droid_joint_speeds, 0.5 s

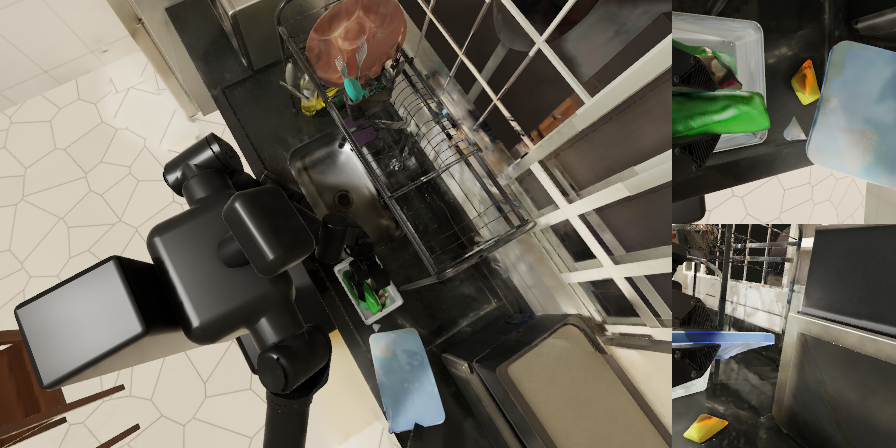R joints 48 -47 -53 -64 -58 60 91, 156 -577 251, 78 59 -22, -5 -29 -96, 11. L joints -19 3 -62 -109 -33 66 -66, 234 -200 137, -14 -58 -80, -99 7 13, 37. Camera 118 -183 1310, 12 21 -97, 87 -49 0

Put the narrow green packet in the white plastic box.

[0.00, 0.00, 0.00, 0.00, 0.00, 0.00, 0.00, 1.00, 0.09, 0.02, 0.06, 0.20, 0.08, -0.26, 0.15, 1.00]
